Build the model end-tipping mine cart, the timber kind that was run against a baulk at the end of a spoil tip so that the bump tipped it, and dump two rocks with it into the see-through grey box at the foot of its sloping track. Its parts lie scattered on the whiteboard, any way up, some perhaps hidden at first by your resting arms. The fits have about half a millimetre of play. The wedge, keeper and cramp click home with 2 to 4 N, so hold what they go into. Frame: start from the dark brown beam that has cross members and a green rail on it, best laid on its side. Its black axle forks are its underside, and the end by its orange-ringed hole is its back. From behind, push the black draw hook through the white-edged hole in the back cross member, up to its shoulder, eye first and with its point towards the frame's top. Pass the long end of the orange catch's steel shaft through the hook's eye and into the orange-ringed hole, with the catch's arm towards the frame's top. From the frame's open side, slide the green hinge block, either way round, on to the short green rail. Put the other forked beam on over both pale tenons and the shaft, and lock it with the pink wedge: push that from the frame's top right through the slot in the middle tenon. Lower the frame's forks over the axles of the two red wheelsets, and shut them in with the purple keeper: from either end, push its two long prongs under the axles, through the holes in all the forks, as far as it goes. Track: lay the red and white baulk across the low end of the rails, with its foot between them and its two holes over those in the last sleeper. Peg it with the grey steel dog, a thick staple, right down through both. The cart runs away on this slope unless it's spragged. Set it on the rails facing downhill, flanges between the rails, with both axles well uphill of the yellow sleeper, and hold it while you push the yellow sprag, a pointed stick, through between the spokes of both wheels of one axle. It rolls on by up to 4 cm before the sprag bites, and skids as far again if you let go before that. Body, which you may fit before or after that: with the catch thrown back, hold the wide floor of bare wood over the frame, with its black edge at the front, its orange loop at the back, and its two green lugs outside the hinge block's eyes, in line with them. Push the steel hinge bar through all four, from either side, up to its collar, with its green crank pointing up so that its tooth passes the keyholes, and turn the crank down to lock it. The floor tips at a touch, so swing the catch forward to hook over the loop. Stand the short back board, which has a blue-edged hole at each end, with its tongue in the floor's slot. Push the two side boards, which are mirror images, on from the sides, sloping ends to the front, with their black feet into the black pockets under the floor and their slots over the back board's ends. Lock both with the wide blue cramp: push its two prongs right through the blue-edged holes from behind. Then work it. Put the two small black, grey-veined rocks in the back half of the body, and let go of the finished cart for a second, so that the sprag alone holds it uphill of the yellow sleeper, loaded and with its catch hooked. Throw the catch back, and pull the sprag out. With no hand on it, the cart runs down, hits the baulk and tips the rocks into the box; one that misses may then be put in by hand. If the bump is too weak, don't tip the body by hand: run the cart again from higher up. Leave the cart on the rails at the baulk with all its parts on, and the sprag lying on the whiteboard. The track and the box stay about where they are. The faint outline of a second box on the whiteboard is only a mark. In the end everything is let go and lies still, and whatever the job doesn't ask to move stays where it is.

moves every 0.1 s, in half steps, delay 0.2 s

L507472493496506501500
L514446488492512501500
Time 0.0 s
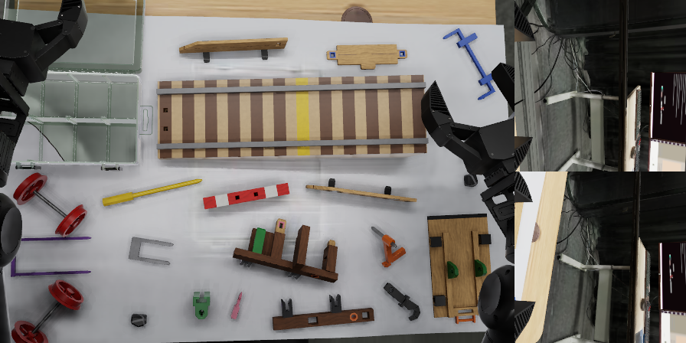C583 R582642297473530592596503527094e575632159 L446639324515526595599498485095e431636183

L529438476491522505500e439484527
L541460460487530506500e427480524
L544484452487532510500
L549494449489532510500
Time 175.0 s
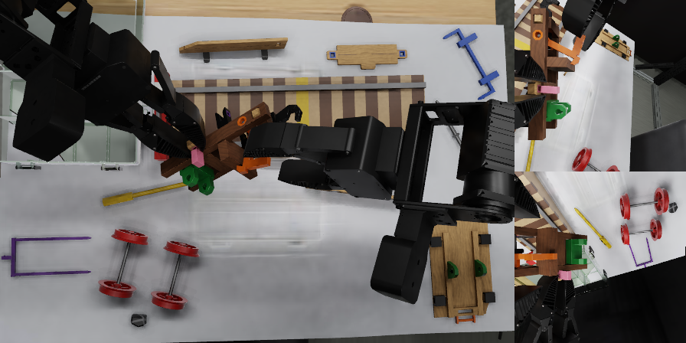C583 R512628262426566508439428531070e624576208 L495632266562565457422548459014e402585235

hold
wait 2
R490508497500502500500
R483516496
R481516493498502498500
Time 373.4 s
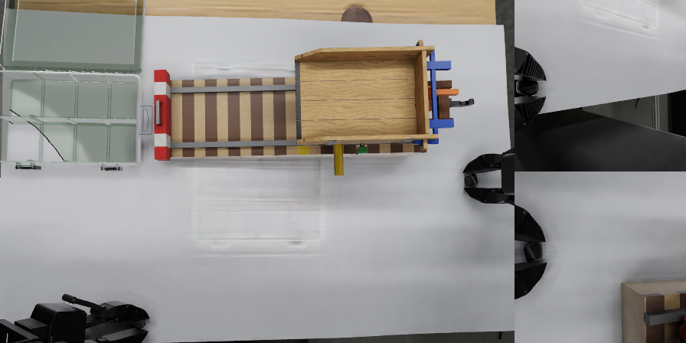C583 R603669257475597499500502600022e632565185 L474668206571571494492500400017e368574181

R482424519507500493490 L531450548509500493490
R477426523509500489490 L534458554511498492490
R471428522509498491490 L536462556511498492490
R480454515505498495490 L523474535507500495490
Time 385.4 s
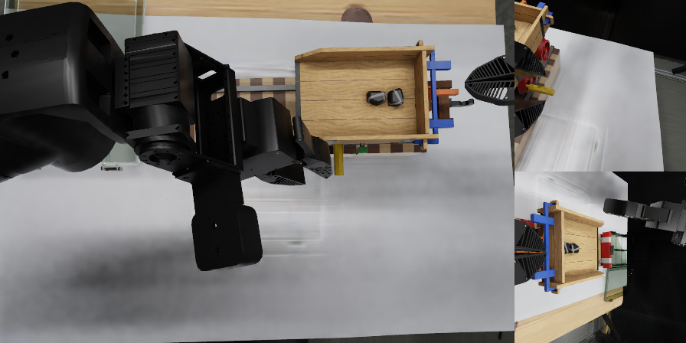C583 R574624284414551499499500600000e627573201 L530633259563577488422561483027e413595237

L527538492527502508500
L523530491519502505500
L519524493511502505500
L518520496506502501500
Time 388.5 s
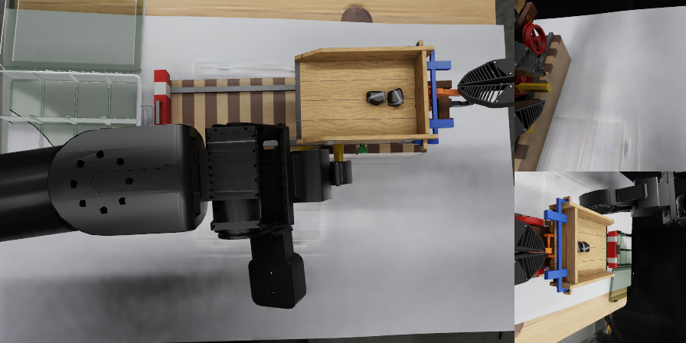C583 R576630284414551499499500600000e626575203 L539646259556583509417556499027e421600237

R506508499
R502506498
R502506498
R502504498
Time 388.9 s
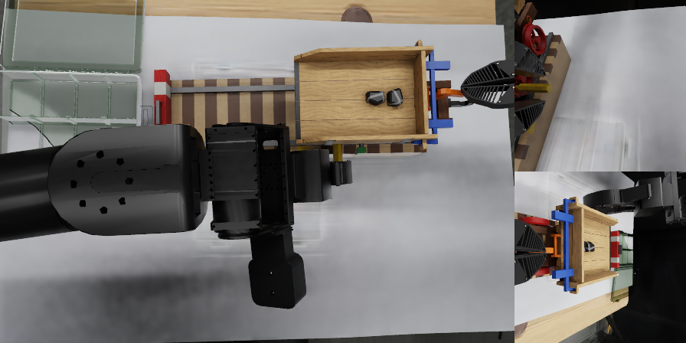C583 R577630284414551499499500600000e626576203 L539646259556583509417556499027e421600237

R502504498
R502504498
R502504498
R502504498
R502504498
R502504498
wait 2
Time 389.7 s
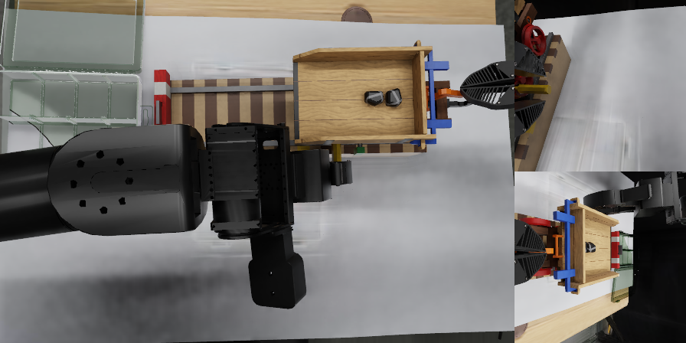C583 R577631284414550499499500600000e626576203 L539646259556583509417556499027e421600237

hold
hold
R512492500 L504512501
R520484501 L508522503500502502500
R519482503 L508522501
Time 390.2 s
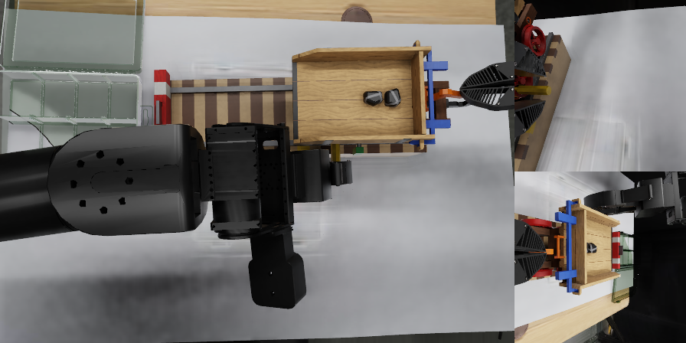C583 R577631283414551499499501600000e626576203 L539647260556582509417556499027e421600237

R515482506 L508514501
R515484504 L508510503
R515484504 L508510501
R515484506 L506508501
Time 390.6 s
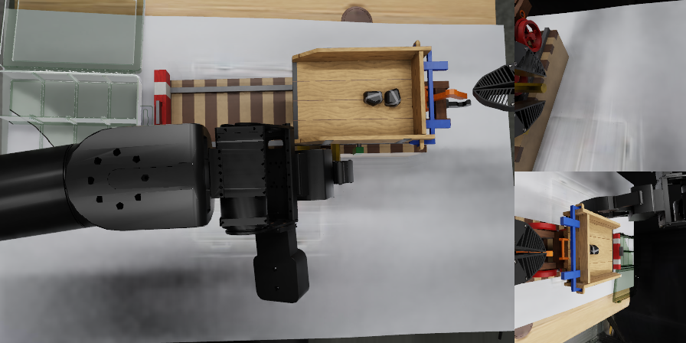C583 R581629283414551498499501600000e626575203 L541650260555583509417555500027e423601238

R515486506 L506510499
R511486505 L504508499
R503490504 L504506499
R501492504 L504506501
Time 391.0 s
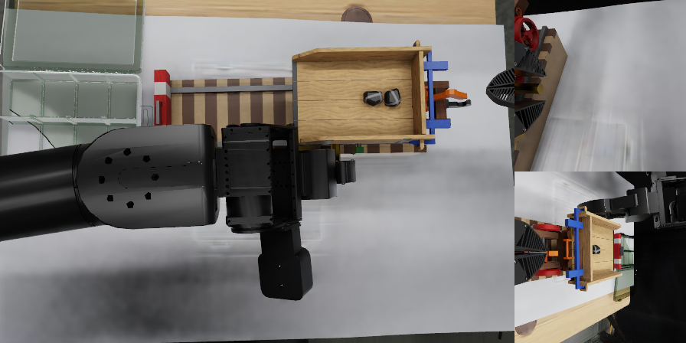C583 R584628283414551499499501600000e626575203 L542652260555583509417555500027e424601238

R501492504 L504504501498500500473
R501492504 L502502500498500500473
R499492504 L500498500500500500481
R499492504 L500498500500500500489
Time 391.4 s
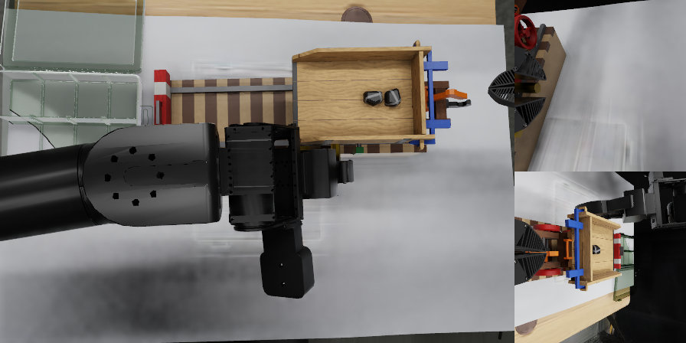C583 R584628283414551499499501600000e626575203 L542653260555583508417555500011e425601238

R498496502 L500498500500500500489
R498496502 L500500500500500500489
R498496502
R498496502
R498496502
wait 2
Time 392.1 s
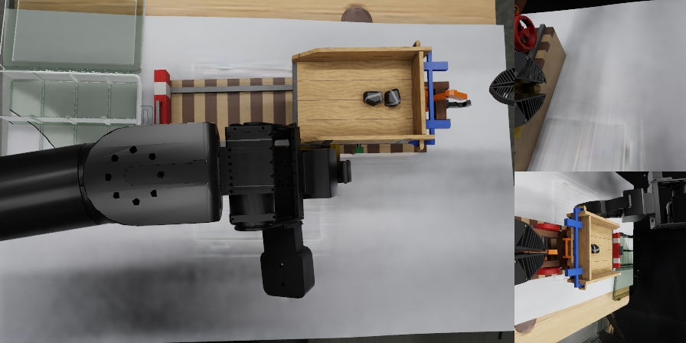C583 R584627284414551499499501600000e626575203 L542653260555583508417555500011e425601237

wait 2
L500500488
L501500476
L501500449
L501500431
L501500447
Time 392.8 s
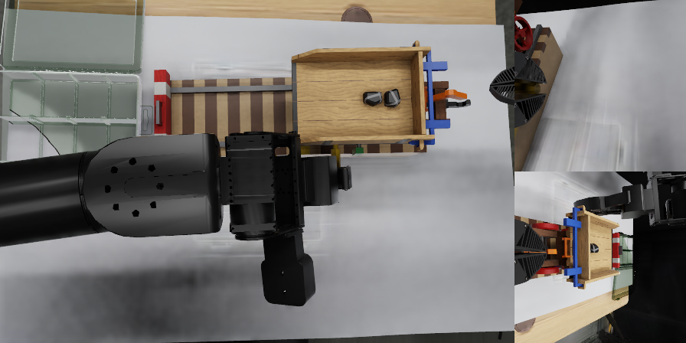C583 R584627284414551499499501600000e626575203 L542653256555583509417555499011e424603236

L501498447
L498500440
L501500445
L502500453
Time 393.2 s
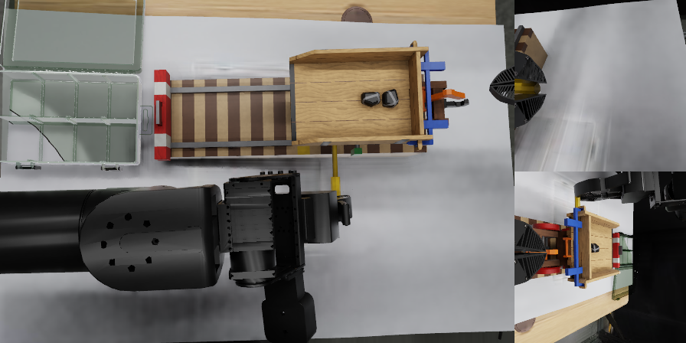C583 R584627284414551499499500600000e626575203 L542652245555583509417555499011e423606233

L500500456
L501500445
L502500467
L501500476
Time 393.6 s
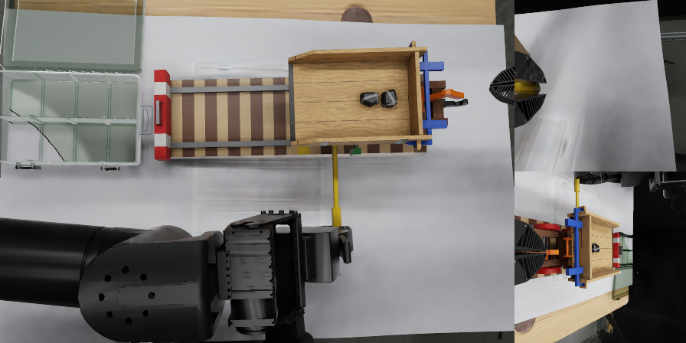C583 R584627284414551499499500600000e626575203 L542653235555583508417555499011e422609231

L501498478
L500498472
L501498478
L501500480
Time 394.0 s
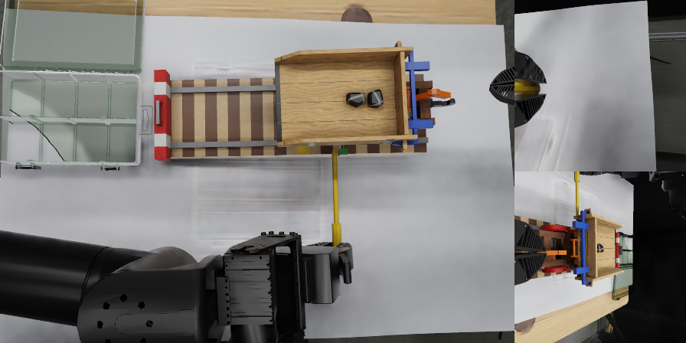C583 R584627284414551499499500600000e626575203 L542653231555583508417555499011e423611229

L502500482
L500500482
L500500482
L500500488
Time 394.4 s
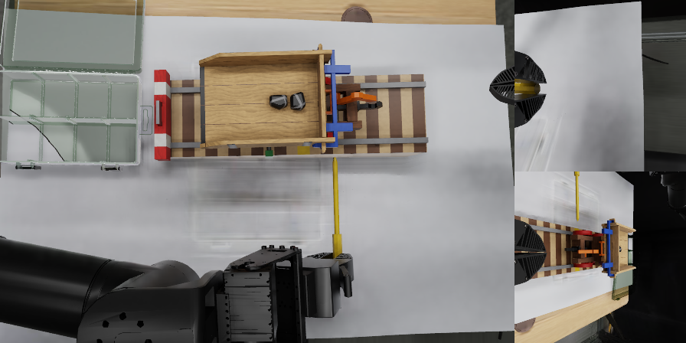C583 R584627284414551499499500600000e626575203 L542653228555583508417555499011e423612229

L501500492
hold
hold
hold
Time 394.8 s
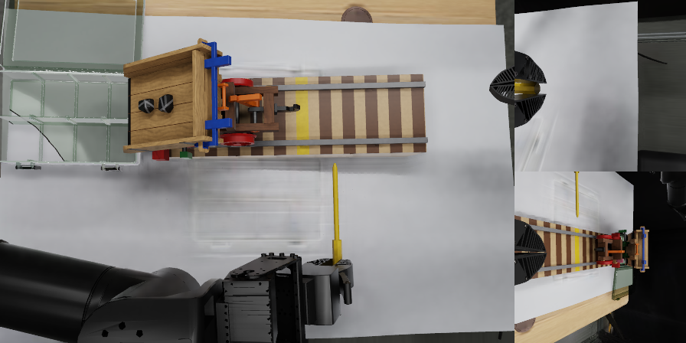C583 R584627284414551499499500600000e626575203 L542653227555583508417555499011e423613228

hold
hold
hold
hold
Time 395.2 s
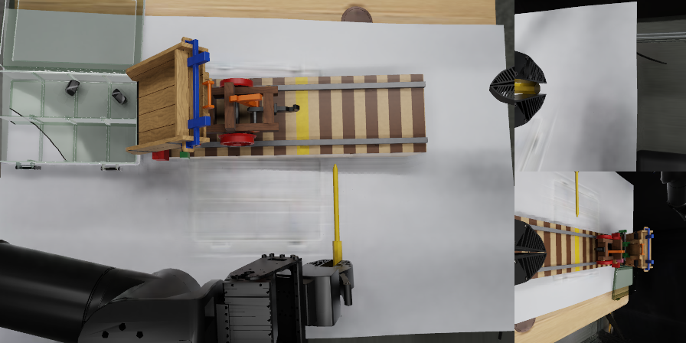C583 R584627284414551499499500600000e626575203 L542653227555583508417555500011e423613228

hold
hold
hold
L500516498500500516490
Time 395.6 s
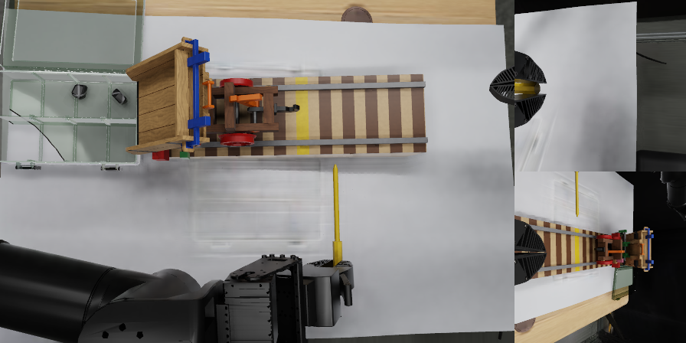C583 R584627284414551499499500600000e626575203 L542653226555583508417555500011e425613228

L497532496498500531490
L502538500499500536490
L500542502499500536490
L502542500499500536490
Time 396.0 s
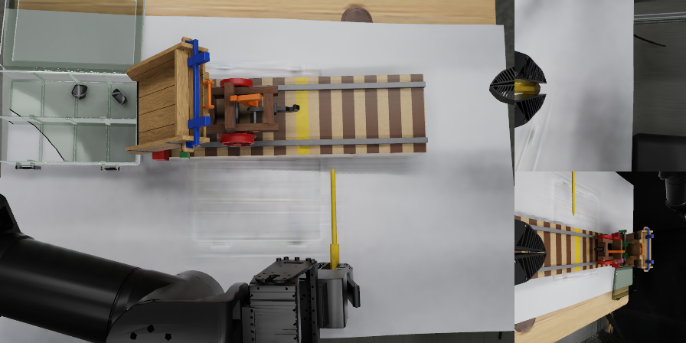C583 R584627284414551499499500600000e626575203 L542658225539592507408539499011e433612231

L498542502499500538490
L500538502499500535490
L499532504500500526490
L498528502499500522490e539522476
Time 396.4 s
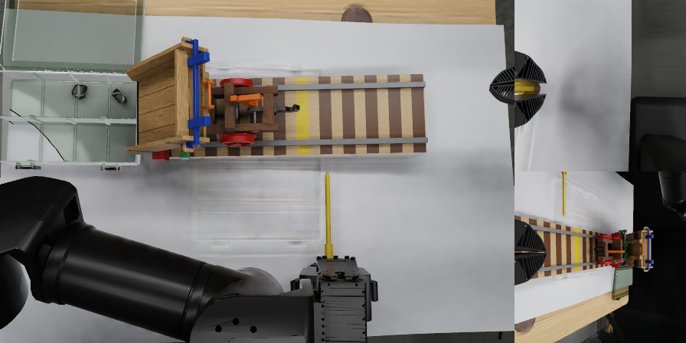C583 R584627284414551499499500600000e626575203 L542666224514599506401514500012e446612232

L498516502500498512490e520528471
L503514495497496505490
L500512502
L500518500
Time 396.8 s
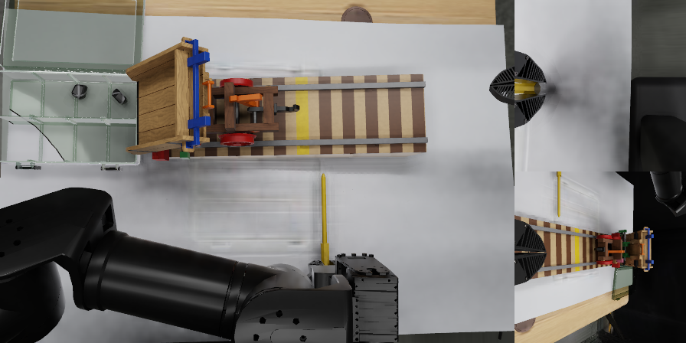C583 R584627284414551499499500600000e626575203 L542670225505600506400505500012e453615229

L500516502499500504490
L502512502
L504510501
L502508502
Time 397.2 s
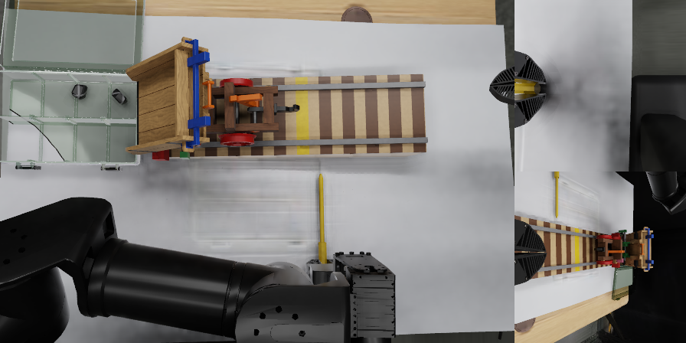C583 R584627284414551499499500600000e626575203 L541672225504600506400504500012e453617227

L502506502
L503504504
L502502502
L502502502
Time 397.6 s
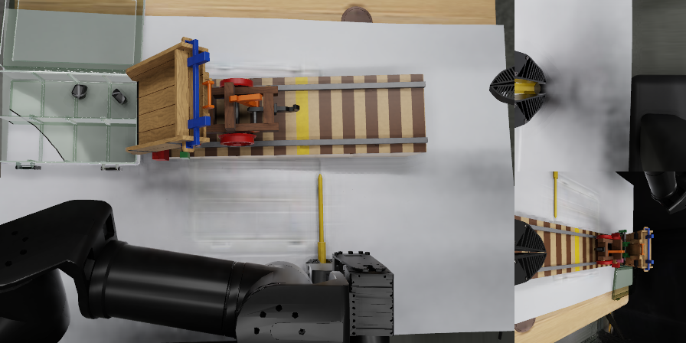C583 R584627284414551499499500600000e626575203 L541673224504600505400504500012e453617226

L502502502
L502502502
hold
L500502500500500500514
L500502500500500500512
L500500500500500500510
L498500500
hold
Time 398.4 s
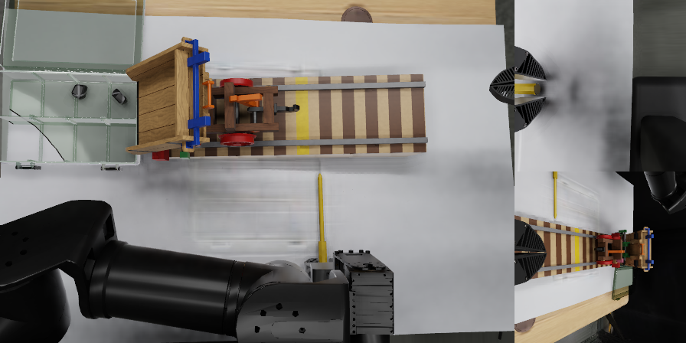C583 R584627284414551499499500600000e626575203 L542673225505600505400505500022e453617226

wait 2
L498482500
L498464500
L496444499
L490434497e496460541
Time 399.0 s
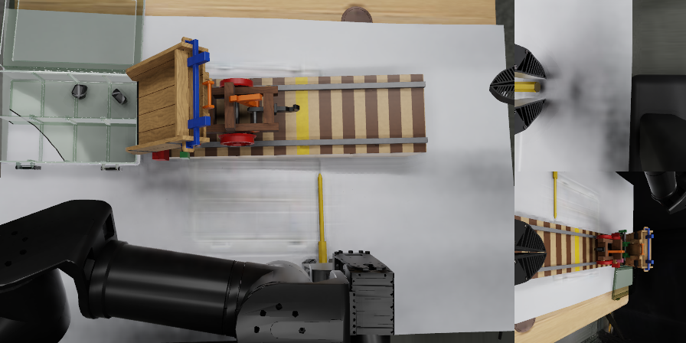C583 R584627284414551499499500600000e626575203 L541671224504600505400504500022e453616228

L485426496e491450550
L480422501
L486452498
L498482498e498486512
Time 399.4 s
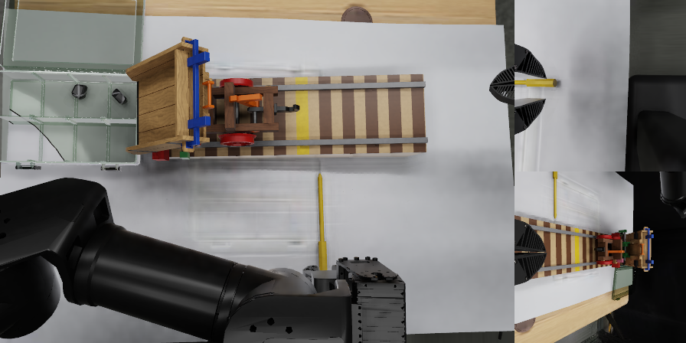C583 R584627284414551499499500600000e626575203 L538657223503600505400503499022e452610233

Le499490508
hold
hold
hold
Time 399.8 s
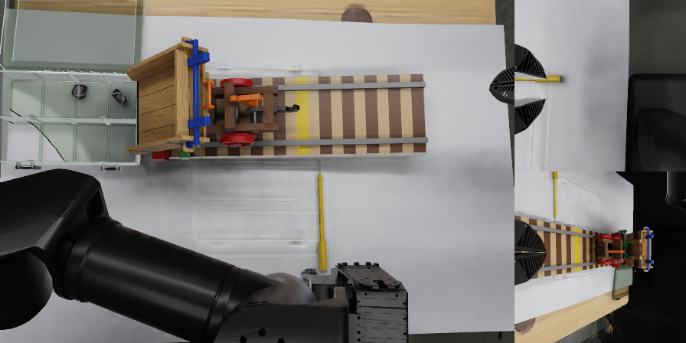C583 R584627284414551499499500600000e626575203 L537655224504600505400504499022e451608235

hold
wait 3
R500500500500498500530
R502500500500498500530
R502500502500500500525
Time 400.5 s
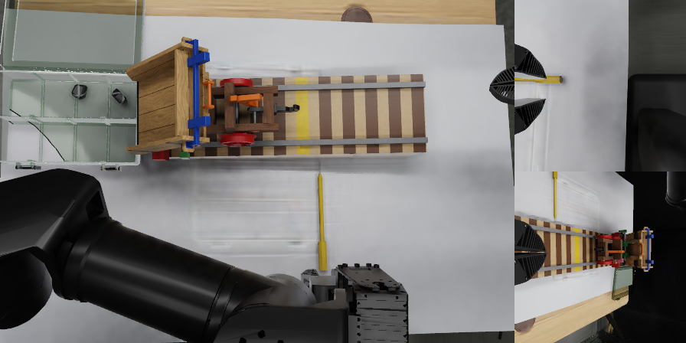C583 R584627284414551499499501600003e626575203 L537655223504600505400504500022e451608235

R502500502500500500510
hold
hold
hold
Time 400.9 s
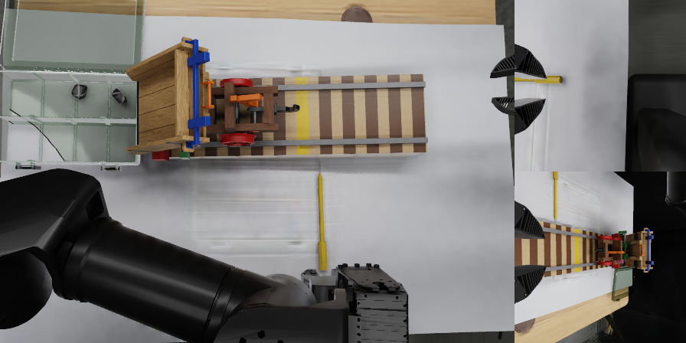C583 R584627284414550498498501600028e626575204 L537655223504600505400504500022e451608235

hold
hold
hold
hold
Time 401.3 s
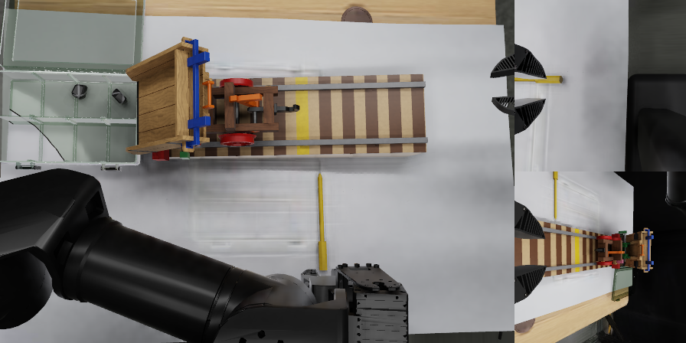C583 R584627284414550498498501600028e626575204 L537655223504600505400504500022e451608235

hold
hold
hold
hold
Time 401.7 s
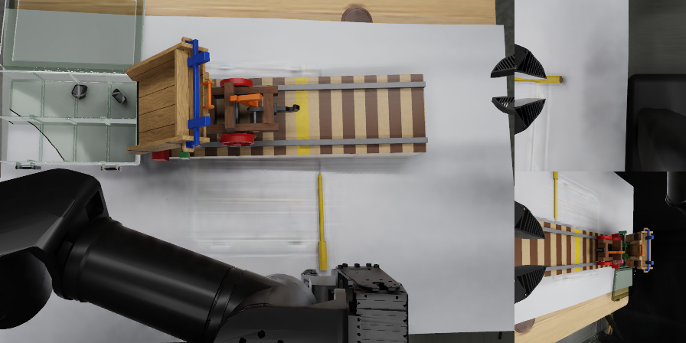C583 R584627284414550498498501600028e626575204 L537655223504600505400504500022e451608235

hold
hold
hold
hold
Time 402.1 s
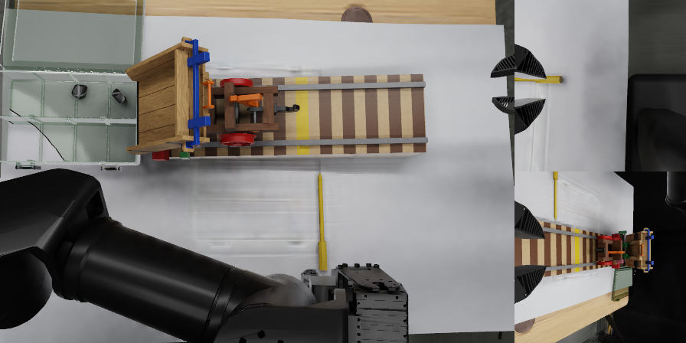C583 R584627284414550498498501600028e626575204 L537655223504600505400504500022e451608235

done
